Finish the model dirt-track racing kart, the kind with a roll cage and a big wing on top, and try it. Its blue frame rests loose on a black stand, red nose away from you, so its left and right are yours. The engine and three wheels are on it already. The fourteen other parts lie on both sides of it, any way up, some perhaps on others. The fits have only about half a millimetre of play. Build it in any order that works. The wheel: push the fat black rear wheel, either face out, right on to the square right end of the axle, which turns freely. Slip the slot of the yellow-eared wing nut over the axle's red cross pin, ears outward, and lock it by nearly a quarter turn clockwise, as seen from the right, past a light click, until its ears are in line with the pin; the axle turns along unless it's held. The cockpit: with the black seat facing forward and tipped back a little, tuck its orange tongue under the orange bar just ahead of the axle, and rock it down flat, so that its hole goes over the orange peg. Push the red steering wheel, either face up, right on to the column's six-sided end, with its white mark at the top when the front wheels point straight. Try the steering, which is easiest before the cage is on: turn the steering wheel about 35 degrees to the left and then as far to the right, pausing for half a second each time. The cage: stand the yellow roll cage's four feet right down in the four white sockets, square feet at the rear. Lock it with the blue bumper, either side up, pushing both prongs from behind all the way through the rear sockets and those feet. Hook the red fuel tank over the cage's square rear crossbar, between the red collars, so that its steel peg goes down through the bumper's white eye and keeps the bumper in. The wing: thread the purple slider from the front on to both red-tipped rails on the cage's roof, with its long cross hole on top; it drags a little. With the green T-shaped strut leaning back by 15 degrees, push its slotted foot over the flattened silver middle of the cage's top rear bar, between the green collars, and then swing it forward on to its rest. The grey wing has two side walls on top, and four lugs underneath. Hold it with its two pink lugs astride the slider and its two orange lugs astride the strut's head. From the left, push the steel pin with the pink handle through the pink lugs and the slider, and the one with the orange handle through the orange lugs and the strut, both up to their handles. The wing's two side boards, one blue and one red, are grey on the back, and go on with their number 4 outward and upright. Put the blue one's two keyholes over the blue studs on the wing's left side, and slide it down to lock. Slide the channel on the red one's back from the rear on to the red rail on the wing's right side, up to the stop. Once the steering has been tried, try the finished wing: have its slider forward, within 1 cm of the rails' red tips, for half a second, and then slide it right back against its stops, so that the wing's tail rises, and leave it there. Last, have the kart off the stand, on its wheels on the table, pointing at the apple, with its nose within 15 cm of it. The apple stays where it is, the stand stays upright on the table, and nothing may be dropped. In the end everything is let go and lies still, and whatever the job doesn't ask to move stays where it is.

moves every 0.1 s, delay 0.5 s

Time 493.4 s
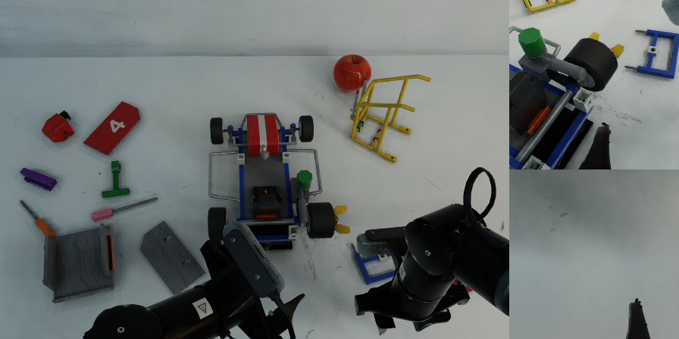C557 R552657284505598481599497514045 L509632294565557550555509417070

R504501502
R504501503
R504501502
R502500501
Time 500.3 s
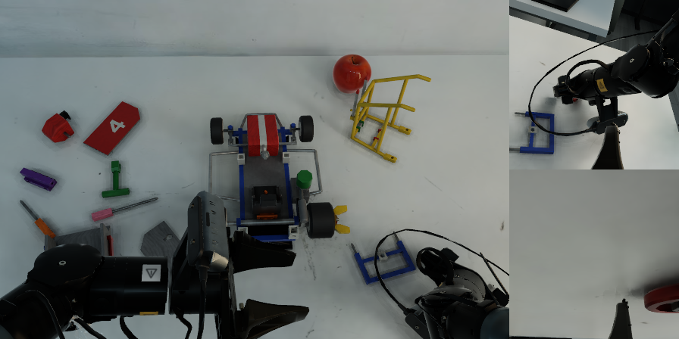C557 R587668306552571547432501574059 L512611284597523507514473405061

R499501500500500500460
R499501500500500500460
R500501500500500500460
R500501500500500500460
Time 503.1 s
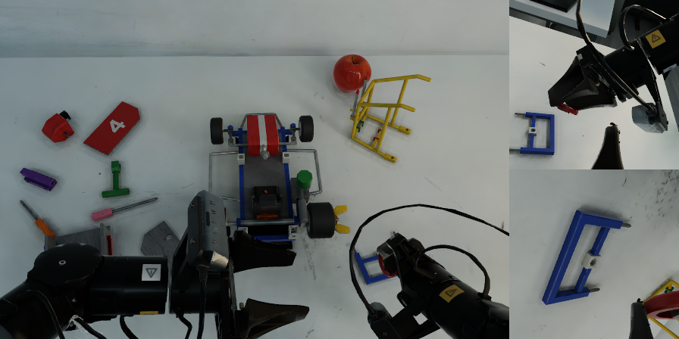C557 R548645305480571567444435551043 L512611284597523507514473405061

R471462481506489524490
R475463480506489523490
R479466481505490520490 L500499500501500499500
R484471482504492517490
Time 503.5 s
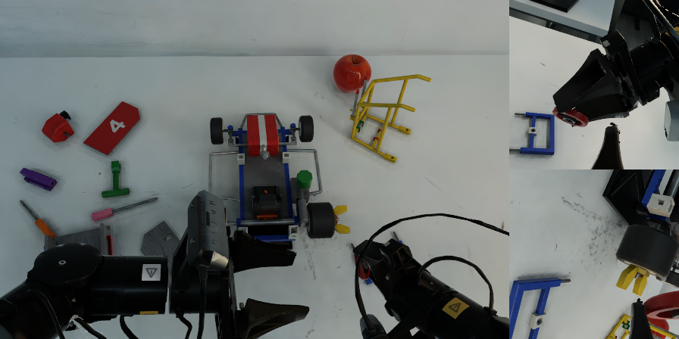C557 R536637301456558568457419541043 L512611284597523507514473405061

R490479488503495511490
R493481489503496509490
R494482490503496509490
R494482490503496509490
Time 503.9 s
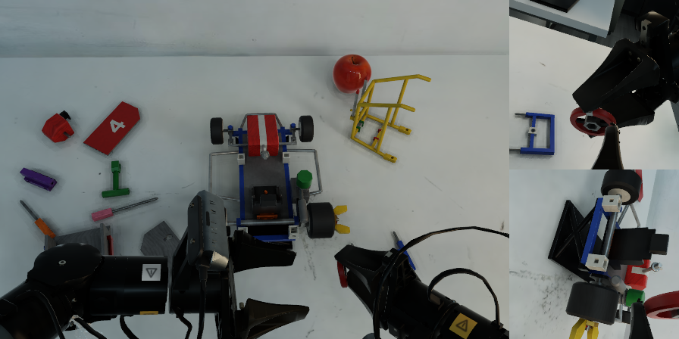C557 R526627295434540563476409533043 L512611284597523507514473405061

R495483491503496508490
R496484492503497507490
R497484492502498507490
R497485492502497507490
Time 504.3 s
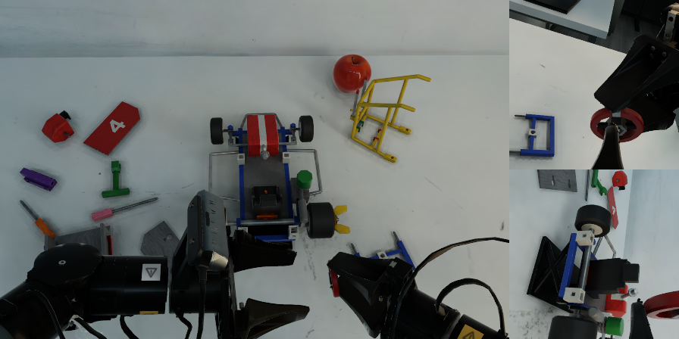C557 R524623292427533560482406531043 L512611284597522507513474404061

R496485492502497507490
R497487494502498505490
R499489496502499504490
R500491497502500503490
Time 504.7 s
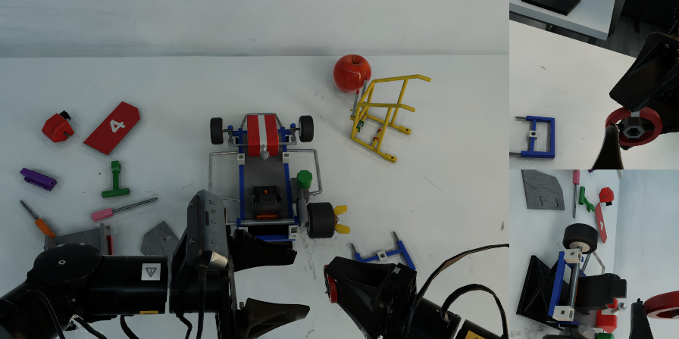C557 R522620289423528558487405529043 L512611284597522508513474404061

R500491497502500503490
R500491497502500502490
R500491498502500502490
R500493499
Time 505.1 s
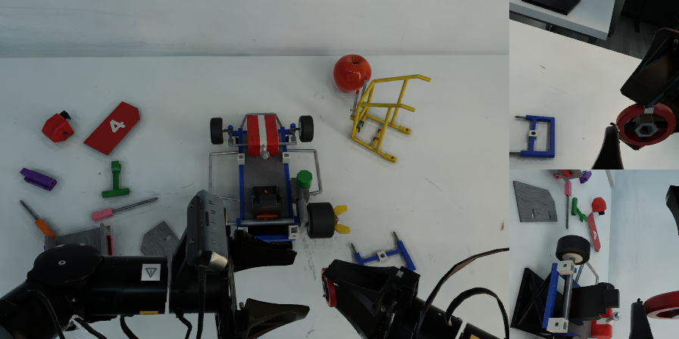C557 R521619288421525556491405529043 L512611284597522508513474404061

R500496500
R500497500
R500498500
hold
hold
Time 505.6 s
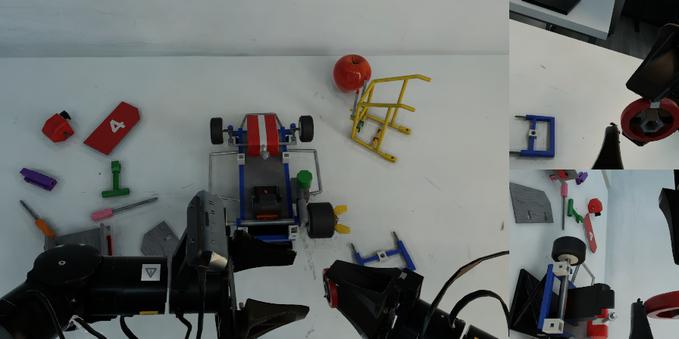C557 R521617288421523556491404528043 L512611284597522508513474404061

hold
hold
L509504500499500500500
L516506501499500499500
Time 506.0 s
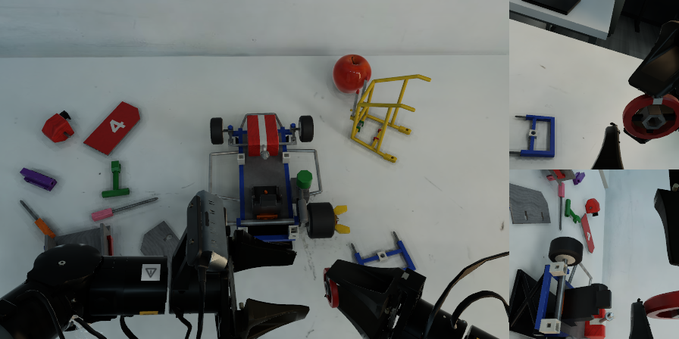C557 R521617287421522557492404527043 L512611284597522508513474404061

L519507501
L518506503
L516504503500499500500
L515502503
L513501503
L511500503
L511500503
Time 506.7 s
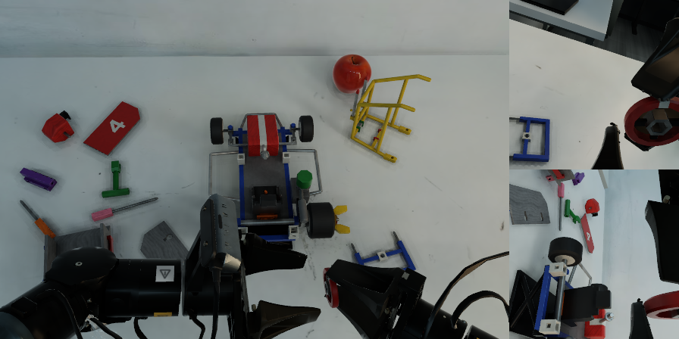C557 R521617287421522556492404527043 L516613284598521507513472405061

L511500503
L511500502
L508499502
L506499502
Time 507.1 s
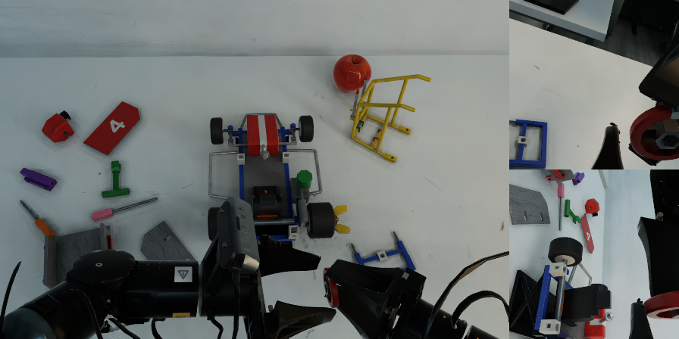C557 R521617287421522556492404527043 L520614285598521507513471405061

L504499502
L504499502
L503498501
L503498501
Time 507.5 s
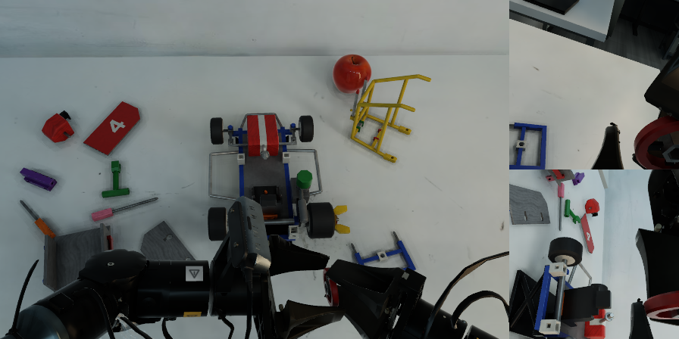C557 R521617287421522556492404527043 L522615285598521507513471405061

L502499501
hold
hold
L501500500500501500460
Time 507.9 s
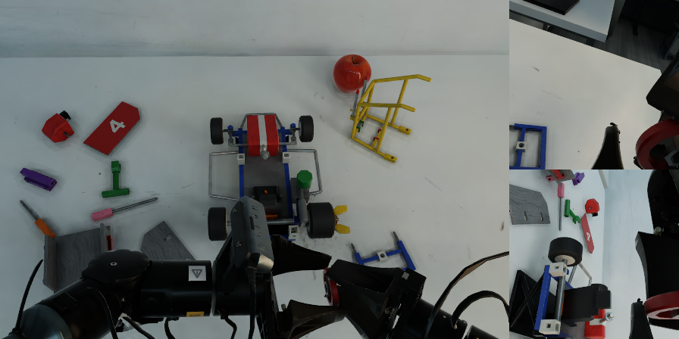C557 R521617287421522556492404527043 L523615285598521507513471405061

L501500500500501500460
L500500500500501500460
L500500500500500500460
L500500500500500500460
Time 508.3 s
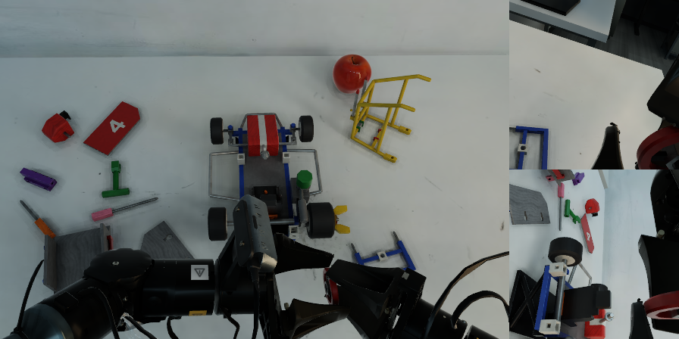C557 R521617287421522556492404527043 L523615285597521508514472405061

L499500500500500500460
R499499500501499500514
R499499500501499501512
R506498495500500500510
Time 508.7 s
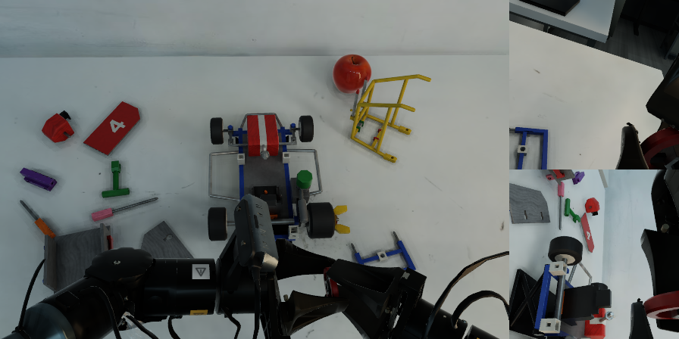C557 R521617288421523557492404527043 L524615285598521507513472405043

R512499491
R516500490
R512503492
R509504492
R509504493
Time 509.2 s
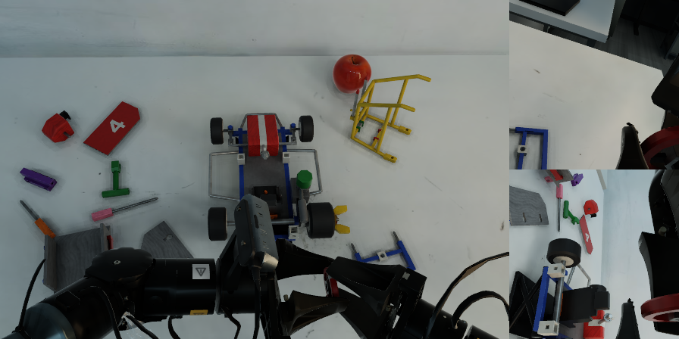C557 R521616287420521556493404527053 L524615285598521507513472405043

R509504493
R509504493
R508505493
R508505493
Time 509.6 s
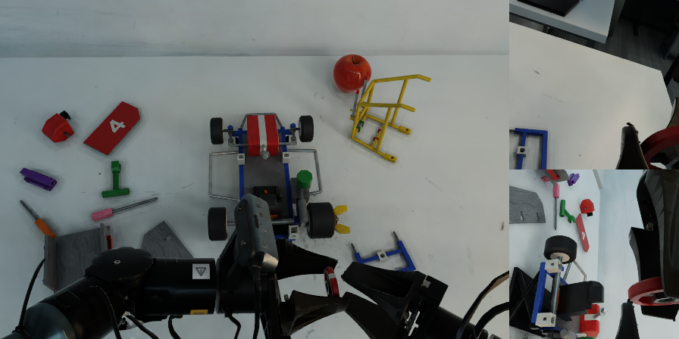C557 R525614285420521557494404526054 L524614285598521507513472405043

R507505494
R505506496
R503506497
R502506498
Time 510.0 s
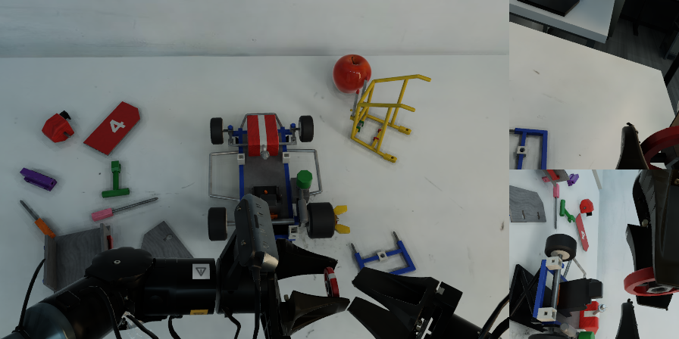C557 R528613283420520557494404526054 L524614285598521507513472405043

R502506499
R502507499
R502507499
R502505499
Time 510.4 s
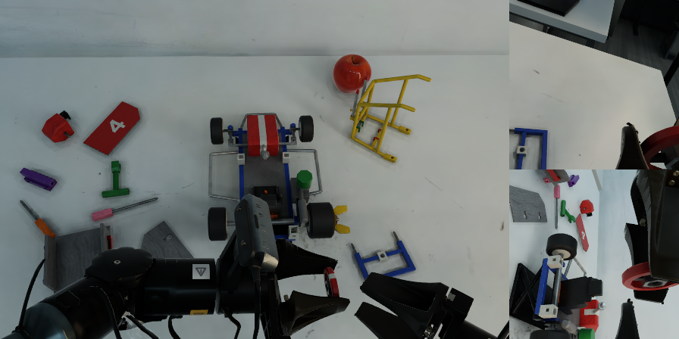C557 R529613282420520556494404526054 L524614285598521507513472405043

R501503500
hold
hold
hold
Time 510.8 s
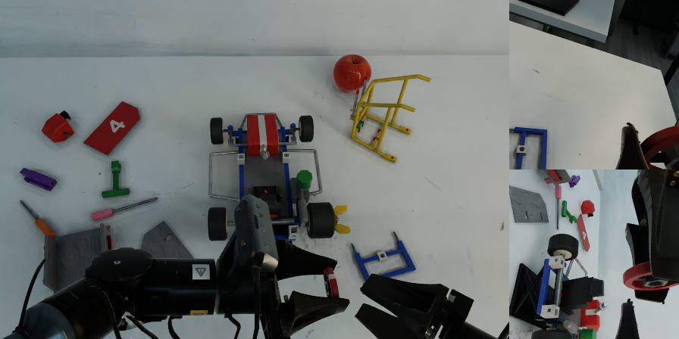C557 R529613282420521556494404527054 L524615285598521507513472405043

R503491512501505503500
R506481524503510506500
R506478527504512506500
R510476533502515507500 L500504511499494503490
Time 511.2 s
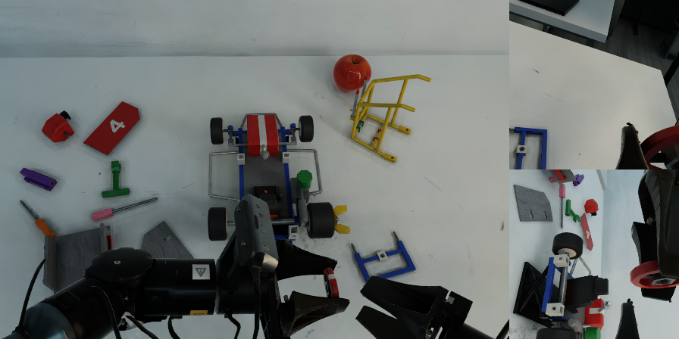C557 R529614281420522556493404527054 L524615285598521507513472405043

R513480538499517507500 L500508522498488507490
R512485534498515506500 L499508524498487507490
R515488535496516506500 L499503531498484506490
R518491537493517506500 L499498537499481505490
R514494529494513505500 L500496529500485503490
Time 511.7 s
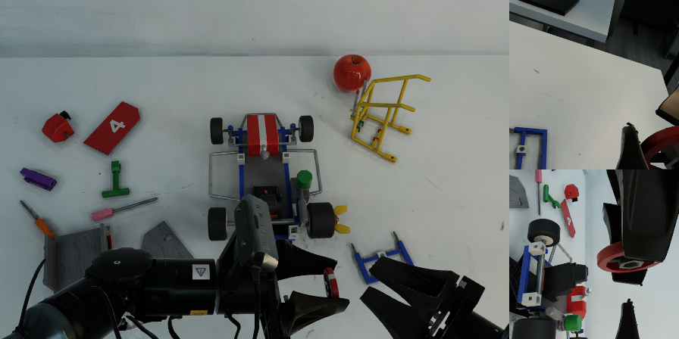C557 R531609287425516564500403524054 L524615286597521508514472405043

R514498528492513505500 L498495533500483503490
R516501530491515506500 L497494538501481502490
R513501524492512504500 L498493531501485501490
R514503524491512505500 L496495534501483502490
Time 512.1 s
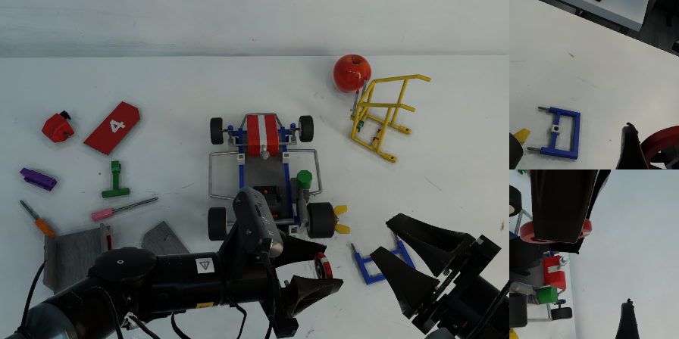C557 R535604297436513576512404526054 L523619293593530521530472409043

R515506526488513506500 L494497537500481504490
R511505520491511505500 L496498529500485503490
R513507520489512506495 L493500531499484504490
R515510522487513507495 L492501534499482505490
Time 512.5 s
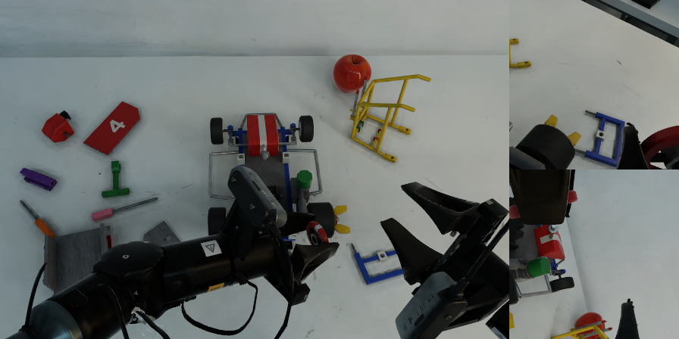C557 R541605308450518585523409533054 L521618306585534541550474417043

R516514524484514508493 L489504538497479506490
R516517523483514509495 L487506538496478507490
R516520521482515510494 L486510534494478509490
R515521519482514511500 L487513530492479509490
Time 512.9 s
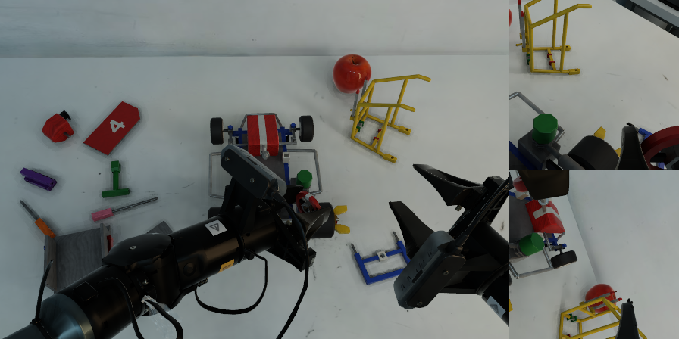C557 R545607314459524588531413539053 L518618314576537554564476427043

R512522517482514512495 L488516525491479509490
R511522516482513512500 L489518522490480510490
R508522514481511513495 L490520518488482511490
R506523512481509512500 L491521514486482511490
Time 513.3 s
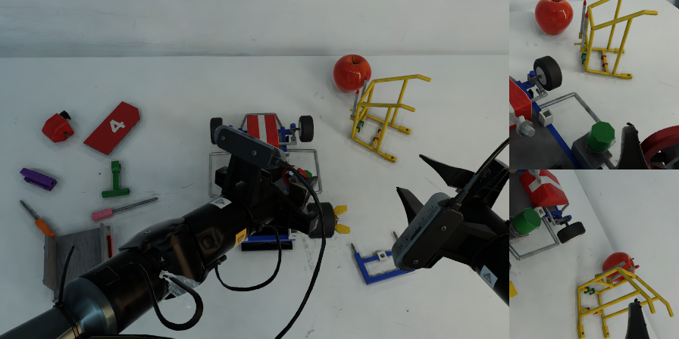C557 R550612320469537588543423547045 L514620326559545567580479444043

R502523510482509513495 L492522511486482511490
R500523509482509514500 L492521510487482511490
R499522508482509514495 L490519512489481510490
R497522507482509515500 L488517514490480510490
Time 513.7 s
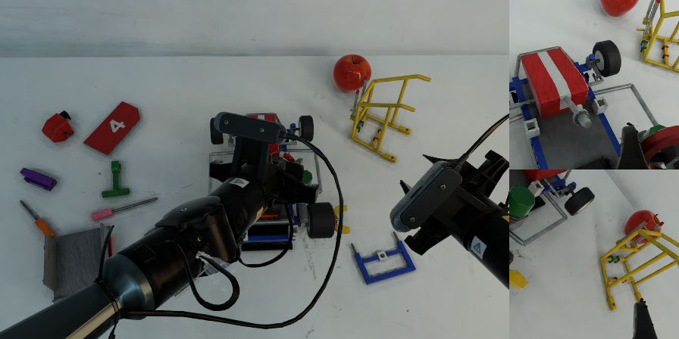C557 R554619326479551583560440552039 L509625335537557573593485466043

R495521507483508515495 L490514515494485507490
R493521507483508515500 L493513514496490504490
R491519506483508516495 L498507509499495501490
R490518506483508517500 L499503506
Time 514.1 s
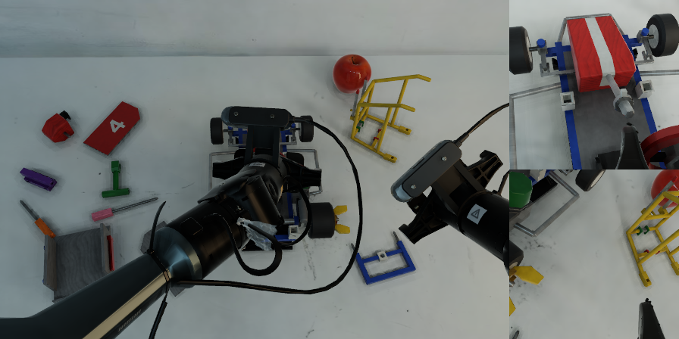C557 R556627329480565573573460555033 L506632339514571569599493488043

R489517506483508518500 L498499503
R487516506484507518500 L498498503
R485515506484506519500 L499498503
R484513507485506519500 L499498503
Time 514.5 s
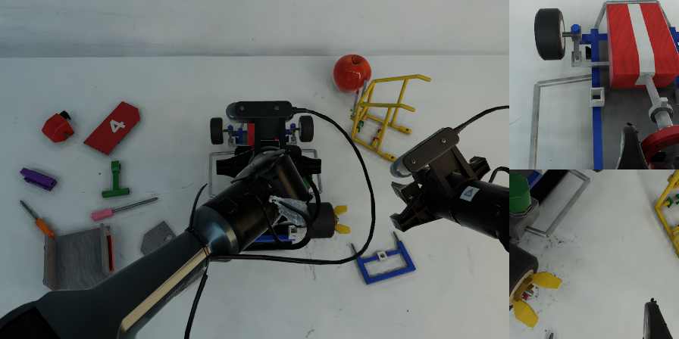C557 R554635331475576560584486552027 L504638344497576564600501503043

R483511508485506520500 L498498503
R482510508486506520500 L498499502
R481508509487505521500
R480507510488505521500
